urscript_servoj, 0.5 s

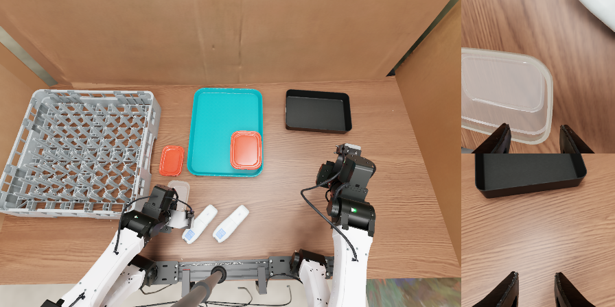R joints -16 57 54 -44 -1 0, 286 -341 234, 68 -22 -70, -29 -96 2, 21. L joints -23 61 31 -43 -5 76, 193 180 65, 28 -4 -96, -94 16 -29, 34. Camera 54 -33 945, 37 0 -93, -4 -100 -1
servoj([-0.2714, 0.9963, 0.9466, -0.7674, -0.0125, 0.0028]) # right
rq_move(197) # right
servoj([-0.4074, 1.0566, 0.5399, -0.7571, -0.0872, 1.3305]) # left
rq_move(162) # left

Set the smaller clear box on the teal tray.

rq_move(195) # right
servoj([-0.4147, 1.1061, 0.4551, -0.6284, -0.0937, 1.3286]) # left
